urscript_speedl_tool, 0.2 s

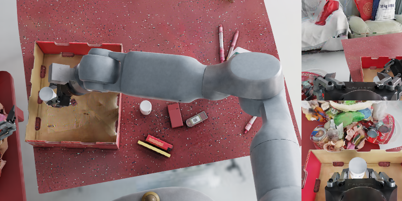R -286 1187 310, -58 82 2, 2 -1 100, 40. L -385 1038 251, 5 56 82, 100 0 -6, 101. Camera 1279, 0 97 24, 100 0 0

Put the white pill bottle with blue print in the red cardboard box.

speedl(in_tool([-0.022, -0.008, 0.123, 0.00, 0.01, 0.02]), a=5) # right
rq_move(187) # right
speedl(in_tool([0.000, 0.000, 0.000, 0.00, 0.00, 0.00]), a=5) # left
rq_move(0) # left
